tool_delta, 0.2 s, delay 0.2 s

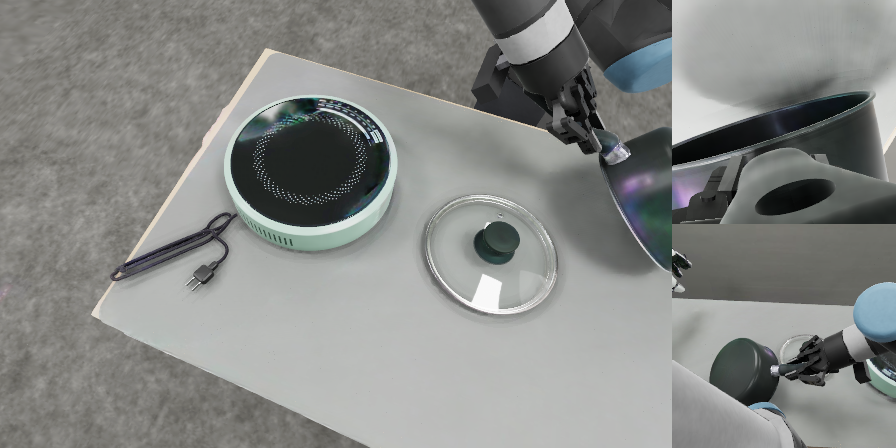R 345 414 353, 68 66 -32, 42 1 91, 27. Camera 562, 0 89 46, 100 0 0

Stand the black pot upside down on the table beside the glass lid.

R534501512498497500473
